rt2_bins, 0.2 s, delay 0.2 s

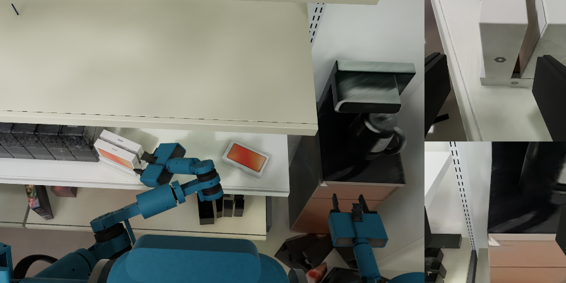R 379 -418 130, 93 1 -36, 1 -100 1, 72. L 476 230 104, 28 71 -64, 93 -37 0, 48. Camera -48 -29 1257, 47 3 -88, 5 -100 0

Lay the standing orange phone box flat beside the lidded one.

0 128 128 128 128 128 128 0 130 133 128 128 128 128 87
